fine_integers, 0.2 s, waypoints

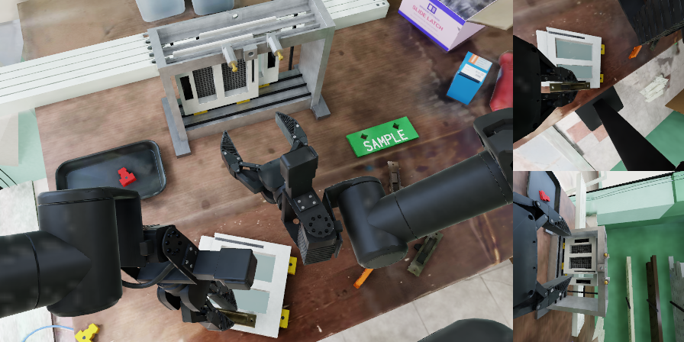R 541 -82 172, 99 9 -11, 8 -100 -3, 95. L 260 66 68, -35 -29 -89, -85 50 17, 22. Camera 155 50 783, 42 -15 -89, -34 -94 0
54098,-8157,17166,-22847,-682,-20404,9546,25974,6556,6761,13696,-23003,937,2174

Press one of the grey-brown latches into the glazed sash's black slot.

54814,-7476,16525,-22864,-525,-20511,9506,25992,6550,6774,13717,-22957,1016,0
